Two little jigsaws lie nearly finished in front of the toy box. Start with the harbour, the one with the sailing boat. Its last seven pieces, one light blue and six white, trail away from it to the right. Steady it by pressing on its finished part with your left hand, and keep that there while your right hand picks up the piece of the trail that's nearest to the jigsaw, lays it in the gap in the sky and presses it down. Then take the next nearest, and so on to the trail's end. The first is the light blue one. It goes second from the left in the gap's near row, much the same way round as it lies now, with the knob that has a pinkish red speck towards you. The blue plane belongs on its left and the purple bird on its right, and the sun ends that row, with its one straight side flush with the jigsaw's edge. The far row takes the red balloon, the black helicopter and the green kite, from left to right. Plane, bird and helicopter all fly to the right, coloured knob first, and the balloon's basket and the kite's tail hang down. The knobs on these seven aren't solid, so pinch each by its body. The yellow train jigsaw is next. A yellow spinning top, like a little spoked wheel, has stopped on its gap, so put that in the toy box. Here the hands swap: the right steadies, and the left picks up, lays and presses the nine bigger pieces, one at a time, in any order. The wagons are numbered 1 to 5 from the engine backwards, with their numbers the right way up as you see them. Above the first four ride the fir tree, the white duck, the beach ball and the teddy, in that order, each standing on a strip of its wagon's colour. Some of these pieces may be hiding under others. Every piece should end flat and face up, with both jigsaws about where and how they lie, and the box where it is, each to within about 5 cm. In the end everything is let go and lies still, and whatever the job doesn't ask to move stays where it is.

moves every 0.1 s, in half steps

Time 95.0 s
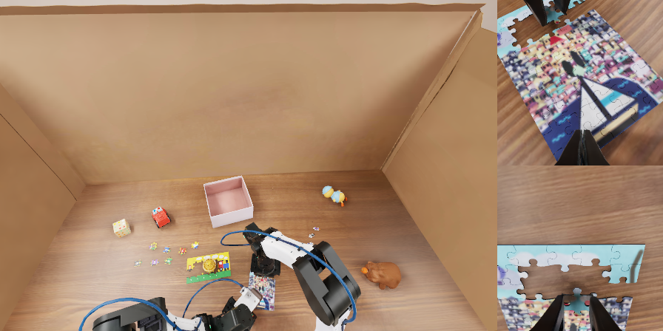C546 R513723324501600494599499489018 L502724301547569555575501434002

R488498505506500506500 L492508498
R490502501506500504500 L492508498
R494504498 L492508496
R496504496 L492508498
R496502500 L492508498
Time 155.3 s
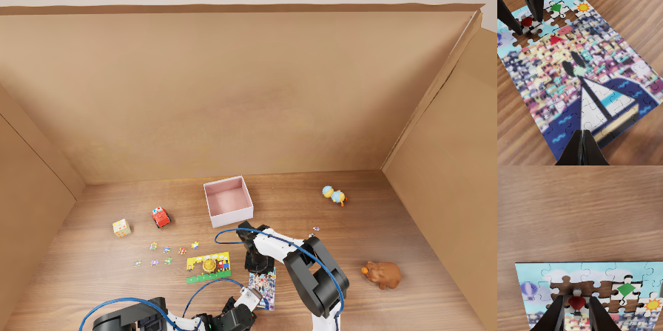C546 R509724326502600493599497489018 L502724301547569555575501434002

R495460526503500514500
R489462527507500514500
R483470525509498513500
R481478523509498513500
R479482521511498511500
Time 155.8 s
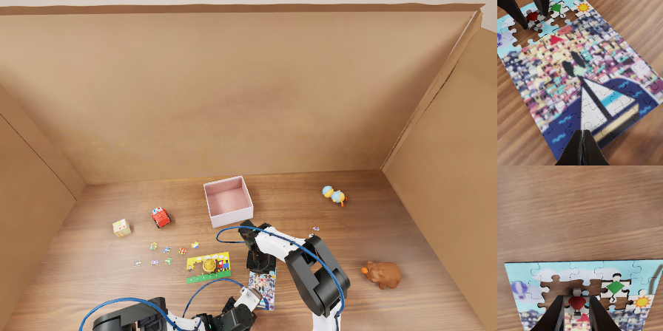C546 R510724327502600492599497488018 L502724301547569555575501434002

R481488517510498509500
R483492513508498508500
R485494509508498506500
R488498505506500504500
R490500503
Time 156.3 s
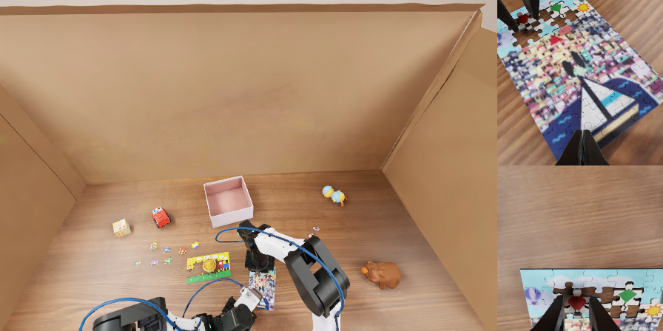C546 R508724328501600495599499489018 L502724301547569555575501434002

R492498506
R494500504
R496500504
R496500504
R496498506
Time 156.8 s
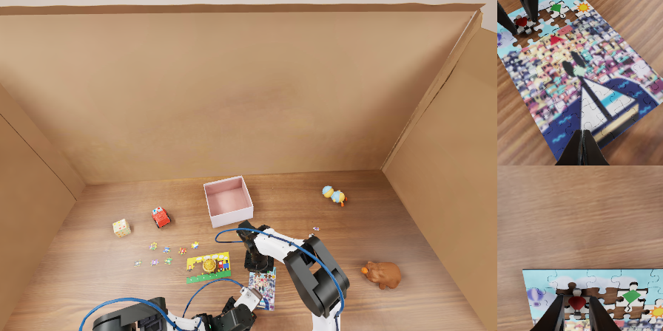C546 R508725328500600496599499489018 L502724301547569555575501434002

R496498506
R496498506
R496498506
R496498504
R498498502
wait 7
R498488506
R499478512498500502500
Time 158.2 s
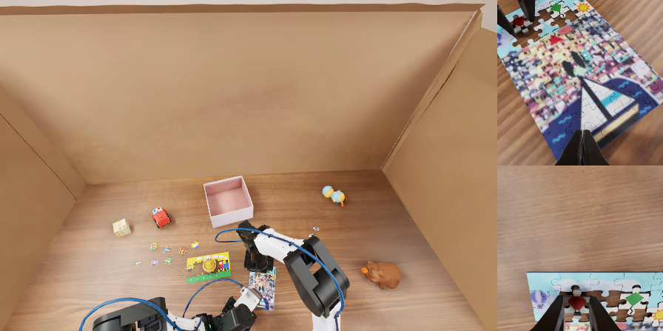C546 R507725328500600496599500488018 L502724301547569555575501434002

R501466514498500506500
R501456520499500510500
R497460520501498510500
R495464520505498510500
R487474519507498510500
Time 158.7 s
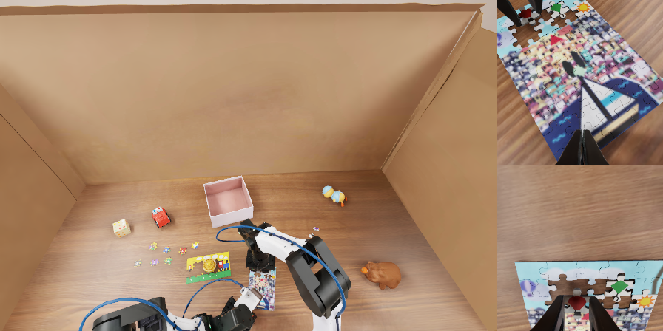C546 R509723327501600493599498488018 L502724301547569555575501434002

R487484517508498508500
R487492513506498506500
R489496511506498504500
R492500506
R492504502502500502500
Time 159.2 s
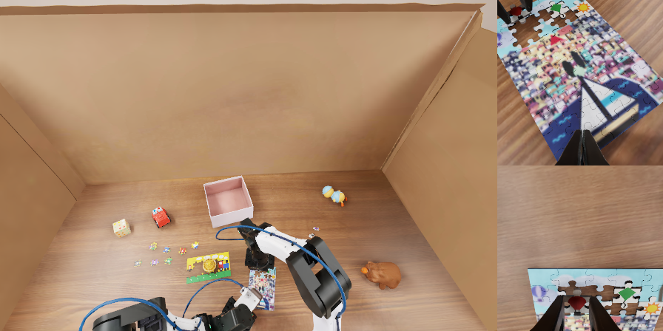C546 R508723329499600496599501489018 L502724301547569555575501434002

R494508498502500500500
R496510496
R500508496
R502508498
R502506498
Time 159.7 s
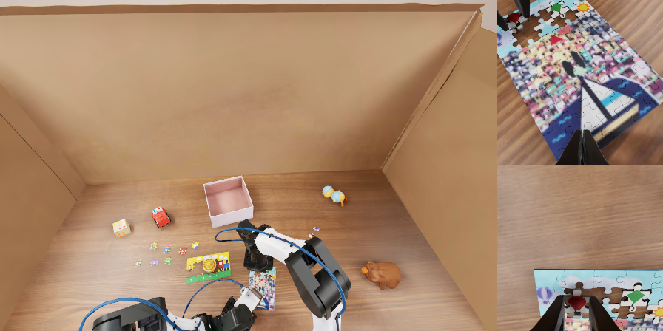C546 R507724329498600497599502489018 L502724301547569555575501434002

R502506498
R502506498
R502506498
R502506498
R502506498
R502504498
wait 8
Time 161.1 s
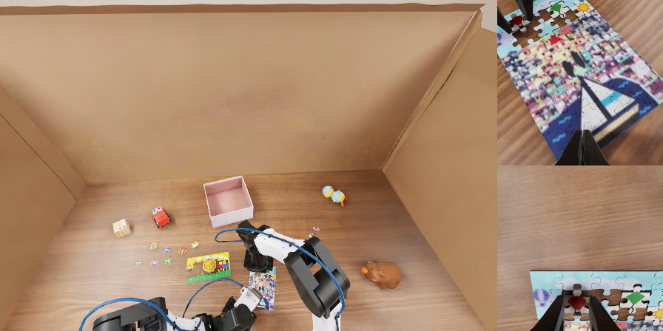C546 R507724328499600497599501488018 L502724301547569555575501434002

R500500500500498498507
R500500500500500498507
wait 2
R498490504502500502500
R496484506504500502500
R496486506
R496486506
R496486506
R496486506
R496486506
R496486506
R496486508
R496486508
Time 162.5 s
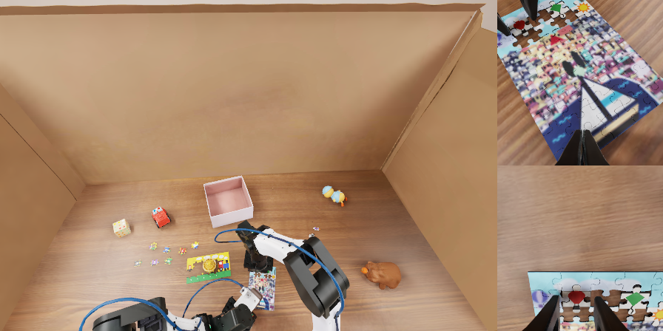C546 R507725328500600497599500489024 L502724301547569555575501434002

R496486508
R496488508
R496492506
R498496504
R498496504
R498496504
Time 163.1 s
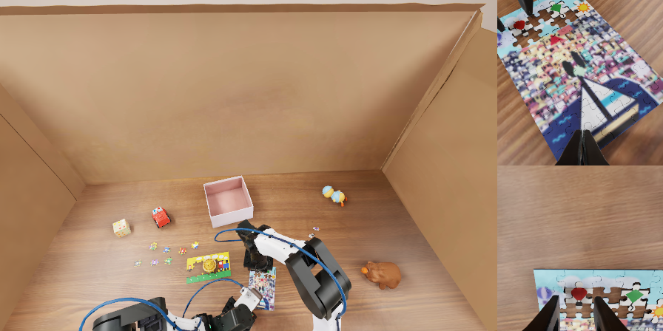C546 R507723329499600499599501489024 L502724301547569555575501434002

R498496504
hold
hold
hold
hold
R500500500500500500482
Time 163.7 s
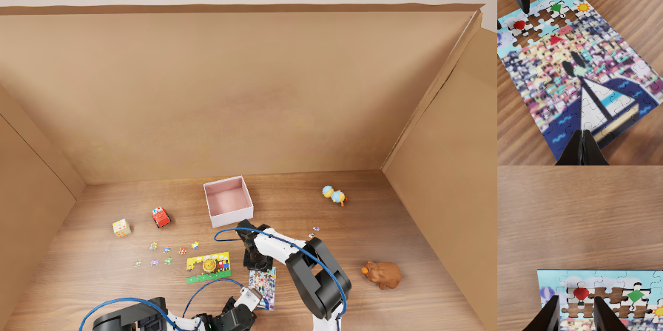C546 R506723329499600499599501489019 L502724301547569555575501434002

R500500500500500500482
R500500500500500500492
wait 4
R502506498
R502510494
R504514492498500498500
R507516490496500498500
R509520488494500496500
R509524486492500496500
R509528486492500496500
R511532485490500493500
R511532485490500493500
R511534485490500493500
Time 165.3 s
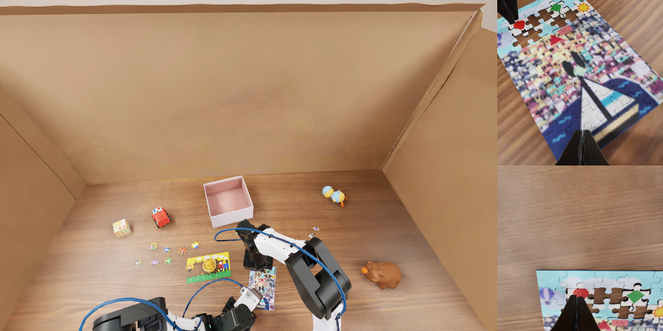C546 R506723329499600499599501489001 L502724301547569555575501434002

R511532485490500493500
R511530485490500493500
R511530485492500494500
R511530485492500494500
R504508492498500500500
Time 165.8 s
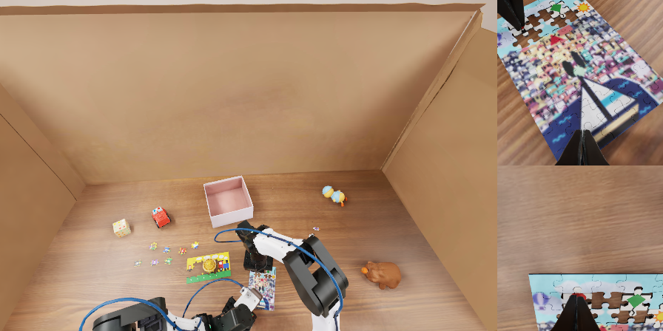C546 R507725329500600497599499489001 L502724301547569555575501434002

R498484502506500504500
R496474504508500506500
R494468506510500509500
R496472504510500507500
R498478502506500506500
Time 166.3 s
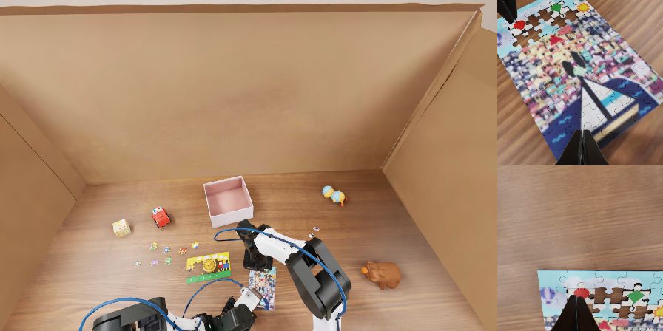C546 R506723329498600499599501489001 L502724301547569555575501434002

R500486500
R500488498
R500488498
R500488498
R500490498
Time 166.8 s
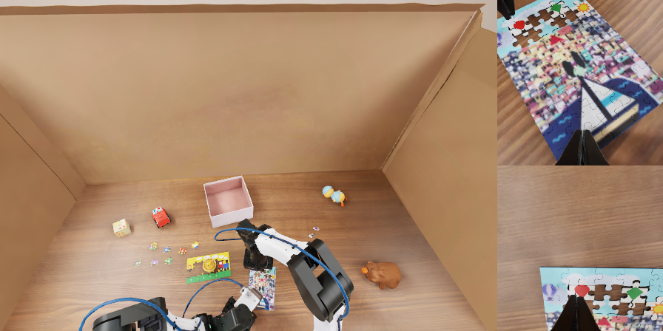C546 R506722329498600501599502489001 L502724301547569555575501434002

R500494498
hold
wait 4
R504490504500502500500
R510482507500506500500
R535468522500522500524
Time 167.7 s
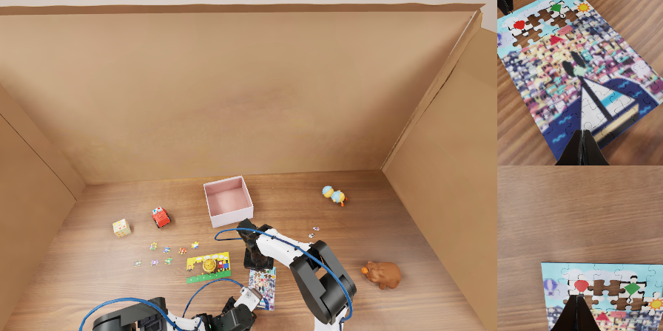C546 R507720329497600501599503488007 L502724301547569555575501434002

R562460541500540500524
R589460563500558500512
R600462577502568500500
R610468584504574500500
R614474582502576500500
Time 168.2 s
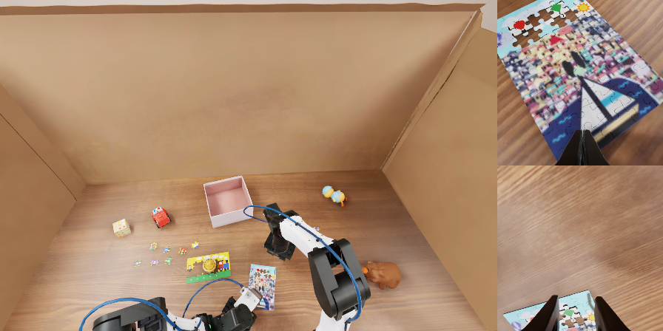C546 R528714340497600500586502449025 L502724301547569555575501434002

R616486578500574500500
R618500576498574498500
R617518568494570498500
R617524562492568498500
R602532547494558500500
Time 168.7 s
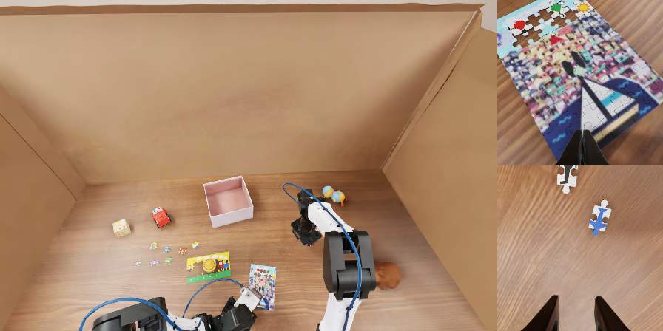C546 R552714354497600501553502415025 L502724301547569555575501434002

R586538535494550498500
R553540515494532500500
R529536512498520498500
R514524509498510498500
R508522498494506500500
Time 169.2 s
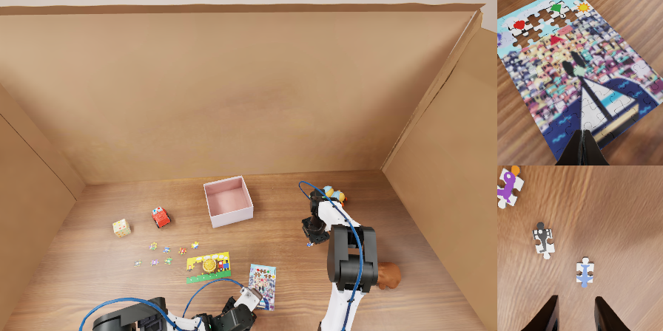C546 R561718357498600502538503407025 L502724301547569555575501434002

R506522494492504500500
R506522494492504500500
R506522494492504500500
R506522494492504500500
R506518496494504500500
R504510498
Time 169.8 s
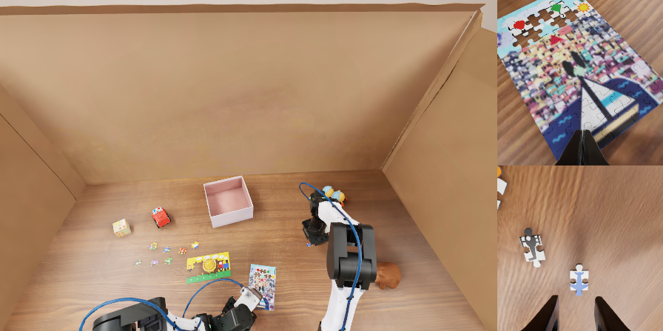C546 R561721356497600499536500407025 L502724301547569555575501434002

hold
hold
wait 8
R502508502
R502516500
R500518500
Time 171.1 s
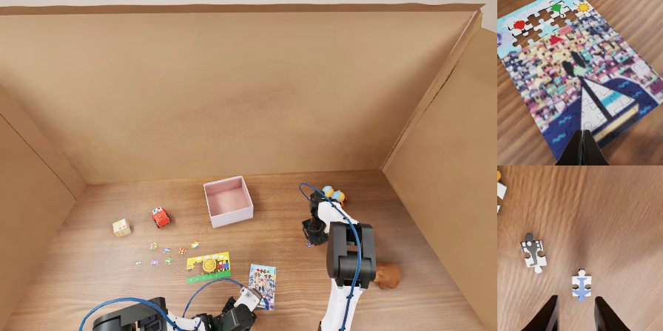C546 R561722356497600499536500407025 L502724301547569555575501434002

R500518494
R501520488
R501522486
R499520484
R499518484
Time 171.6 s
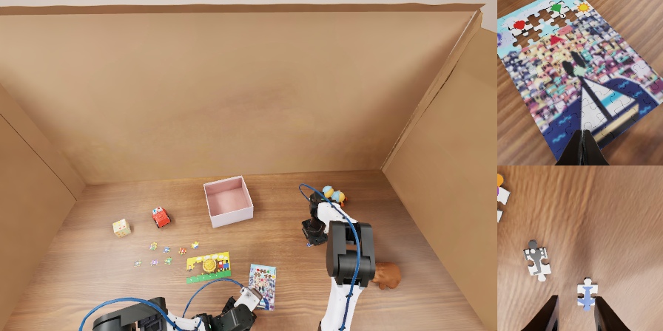C546 R562723357498600500536501407025 L502724301547569555575501434002

R499516484
R499520484494498500500
R499522482494498500500
R499520482494498500500
R499516482
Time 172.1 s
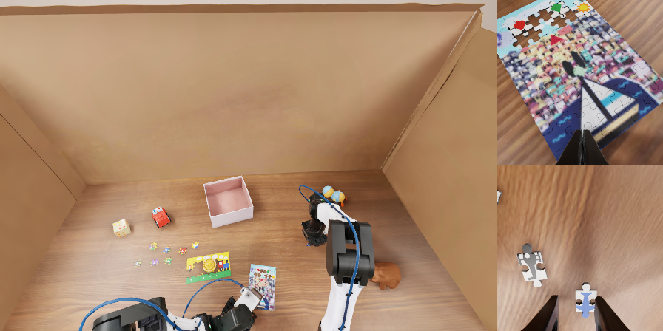C546 R562725357498600500536501407025 L502724301547569555575501434002

R499512484
R499512484
R499512486
R499512486
R499508488
R498504492
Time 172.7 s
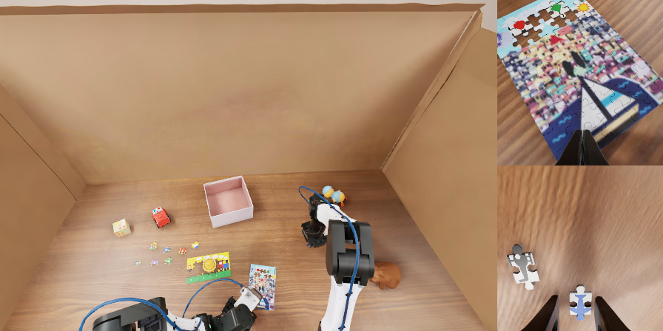C546 R562726356498600499536500407025 L502724301547569555575501434002

R498506492
R500504492
R500504492
R498506492
R500504492
R498504492
R500504492
R498504492
R498504492
R500504492498498500487
R500504492498498500487
R501504488496498498493
R501504488
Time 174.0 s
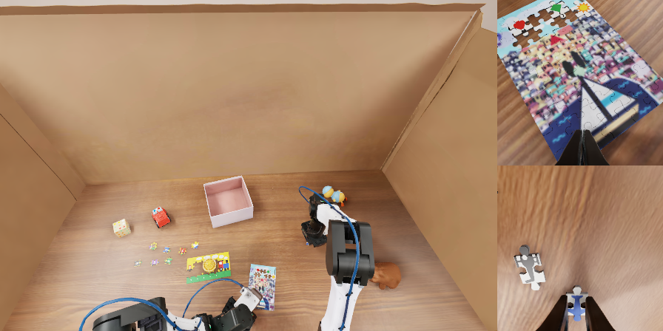C546 R561726357497600500536501407013 L502724301547569555575501434002

R501504488
R501504490
R500492494500500498500
R502478500504500498500
R494468498504490498500
R486458497506482500500
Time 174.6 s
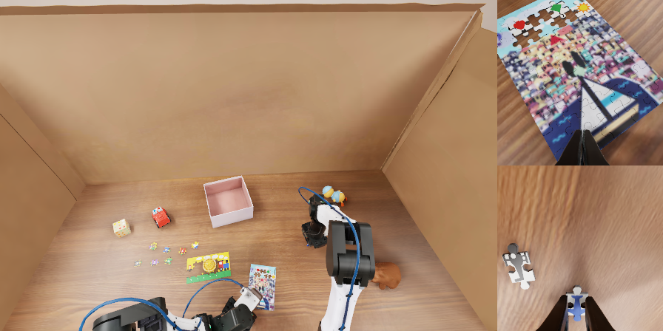C546 R562726355498600498537499407013 L502724301547569555575501434002

R466450492508452500500
R448442493510424503500
R430442492512402505500
R424444492514392507500
R423452488512390507500
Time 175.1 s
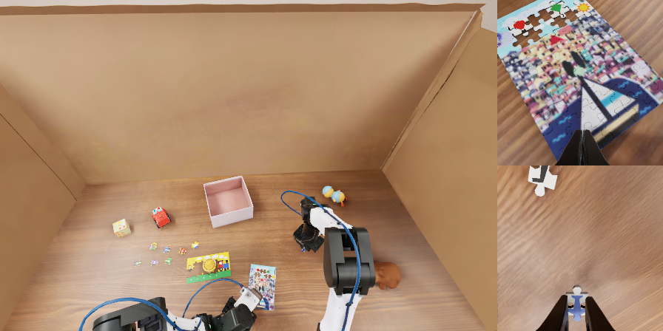C546 R553722348499600495576498435013 L502724301547569555575501434002

R419454486512388509500
R417458484511386511500
R417458484509386511500
R415460482509386513500
R413462481509386513500
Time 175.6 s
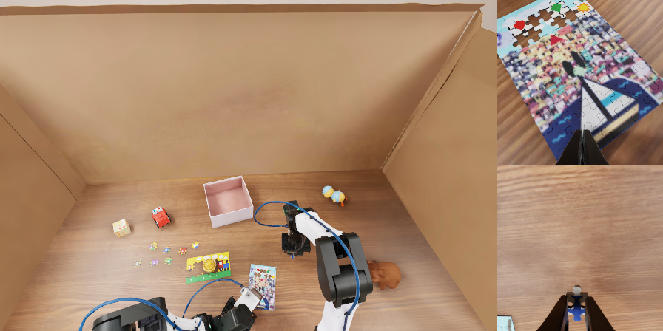C546 R540719341500600493600500500013 L502724301547569555575501434002

R413464479509386515500
R411464479509388515500
R411466477509388517500
R409468475507388518500
R409468475507388518500
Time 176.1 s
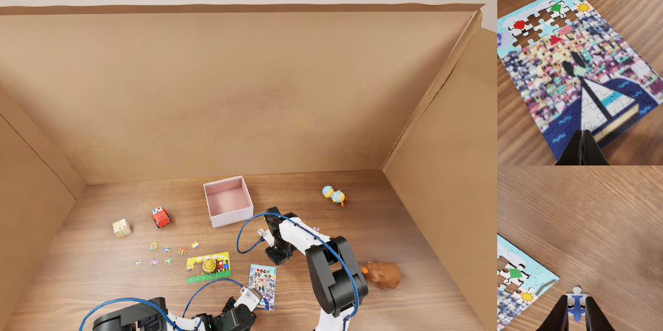C546 R526719334502600493576503565013 L502724301547569555575501434002

R409470473505388518500
R411470471505390518500
R411472473505392520500
R423474480505416518500
R433476484503438518500
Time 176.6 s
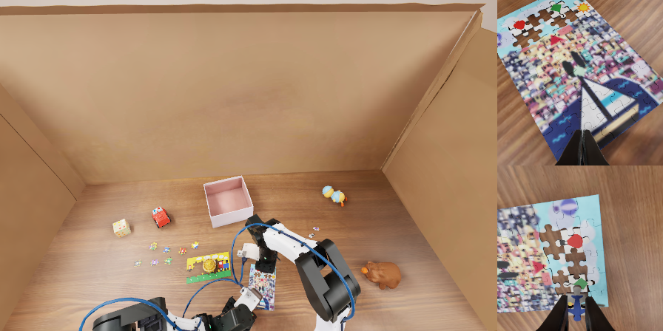C546 R515718327503600492523507597013 L502724301547569555575501434002

R446486493505464514500
R454496498505480512500
R464500498505490510500
R470500498504494508500
R474496501502496508500
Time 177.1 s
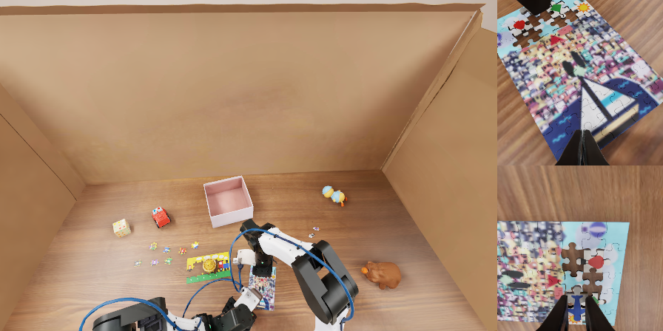C546 R512720325502600494512506599013 L502724301547569555575501434002

R472494505504498508500
R474494505502498508500
R476492505502498508500
R476492505502498508500
R476490505502498508500
R476490505502498508500
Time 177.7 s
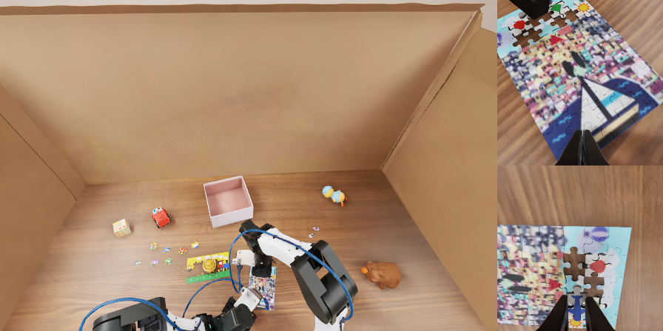C546 R511720325502600494511506599013 L502724301547569555575501434002

R478490507502498508500
R482490507502500508500
R484490507502500508500
R486490507502500506500
R488492507
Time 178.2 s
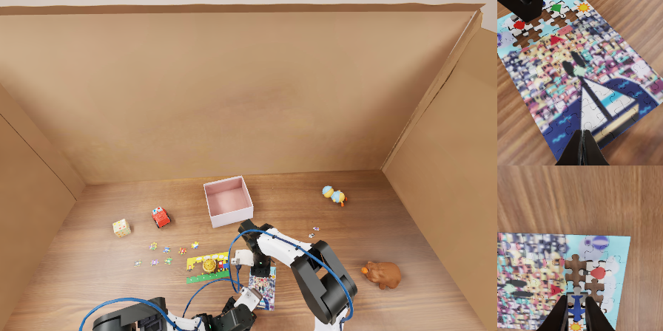C546 R509720325500600494511506599013 L502724301547569555575501434002

R492494506
R496498502
R500498502
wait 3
R498506500
R496512500502502498500
R496518498
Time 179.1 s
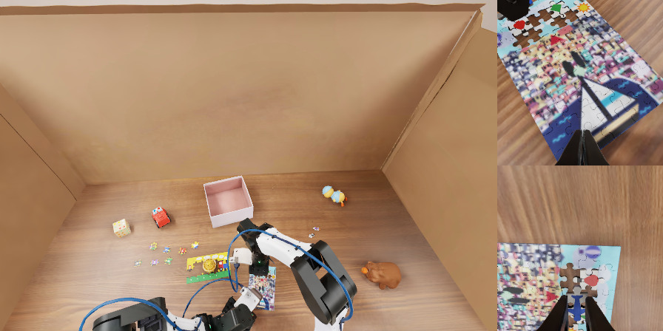C546 R507720327498600496510504599013 L502724301547569555575501434002

R500522492500502494500
R507524488500502492500
R509524486501502490500
R515526487499502490500
R519528483499504490500
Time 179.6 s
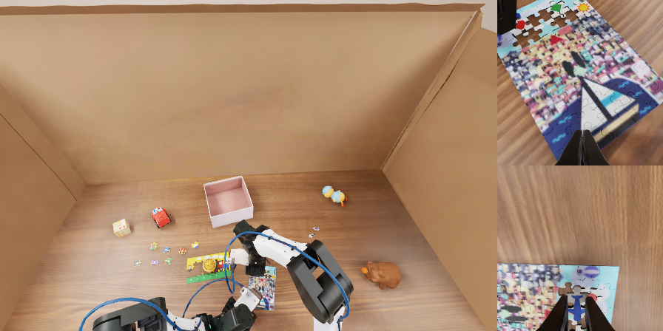C546 R504721327497600498510502599013 L502724301547569555575501434002

R521526485499504490500
R523524481497502488500
R523522483497502488500
R523522483497502490500
R523520483497502490500
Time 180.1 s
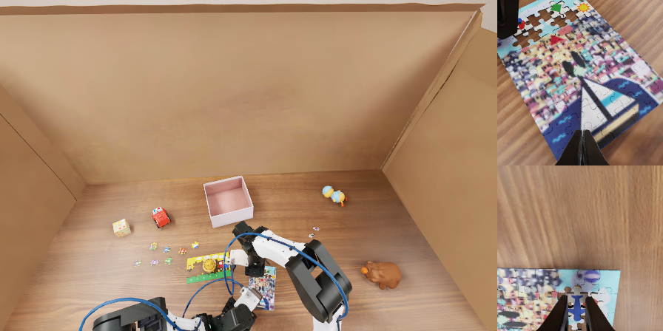C546 R504722327498600499510502599013 L502724301547569555575501434002

R523520483497502490500
R519514487496502492500
R510508493
R506504496
R504502496
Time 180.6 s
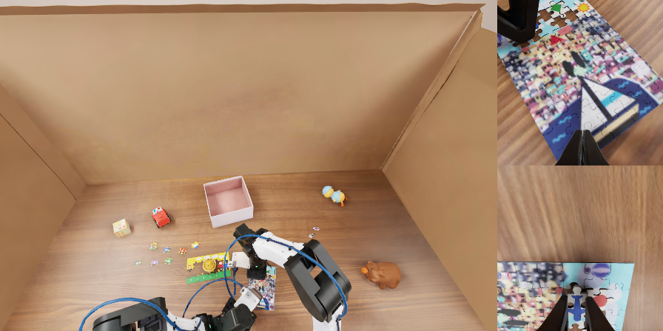C546 R507724325501600498511502599013 L502724301547569555575501434002

R502502496
hold
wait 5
R500490504
R499480510498500504500
R501470514498500506500
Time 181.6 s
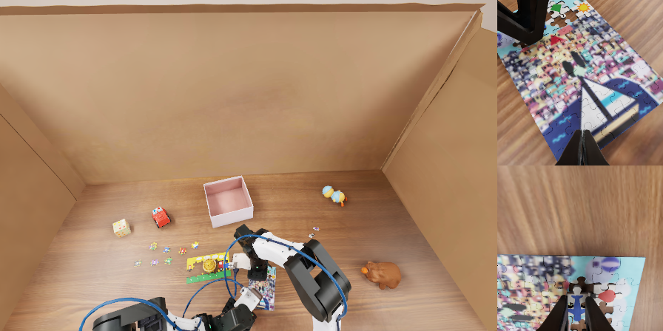C546 R508724324504600495512505599013 L502724301547569555575501434002

R501460522499500510500
R495460526503498512500
R491464526505498514500
R483474521507498512500
R481480521509498511500
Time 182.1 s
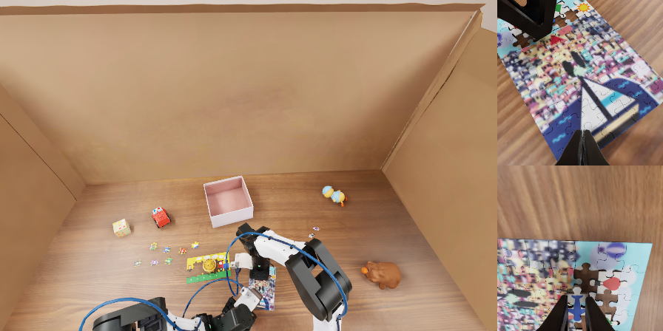C546 R510723323504600492512508599013 L502724301547569555575501434002

R481486519510498509500
R483490517510500507500
R485494515510500507500
R487498509508500504500
R492500506506500502500
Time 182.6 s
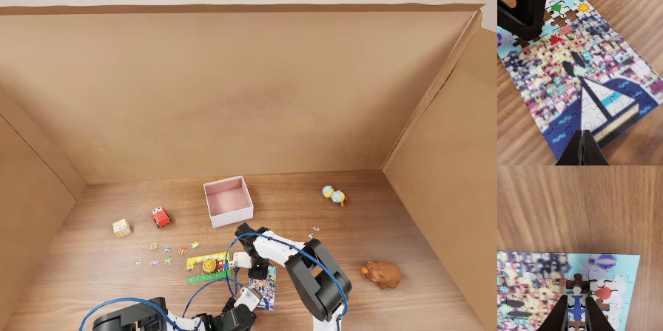C546 R508724324502600495511505599013 L502724301547569555575501434002

R494502504
R494500506
R496502504
R498502504
R498502504
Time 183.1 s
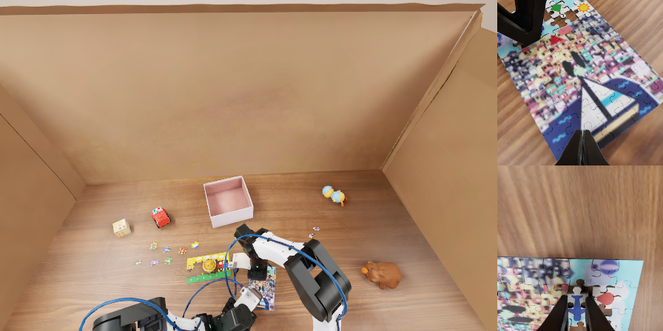C546 R507724324502600495511504599013 L502724301547569555575501434002

R498500504
R498500504
R498500504
R498500506
R498500504
hold
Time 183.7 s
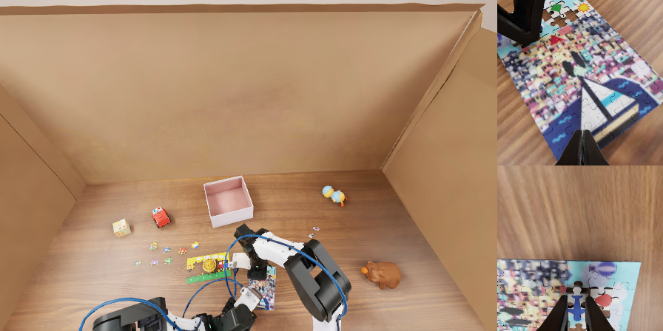C546 R507725325501600496511504599013 L502724301547569555575501434002

hold
hold
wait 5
R500500500502500498507
R500500500502500498507
hold
